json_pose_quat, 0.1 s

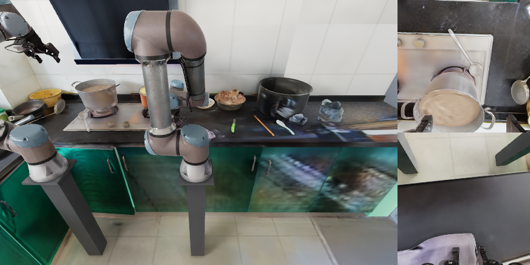R 345 -185 21, 2 20 -98, 14 97 21, 25. L 370 412 431, 48 0 -88, -1 100 -1, 88. Camera -656 -371 676, 83 1 -56, 1 -100 0
{"right": {"position": [0.345, -0.185, 0.021], "rotation": [0.004, 0.072, 0.992, 0.103], "gripper": 0.025}, "left": {"position": [0.370, 0.412, 0.431], "rotation": [0.246, -0.009, 0.969, -0.004], "gripper": 0.088}}

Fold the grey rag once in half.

{"right": {"position": [0.345, -0.186, 0.023], "rotation": [0.003, 0.073, 0.995, 0.063], "gripper": 0.000}}
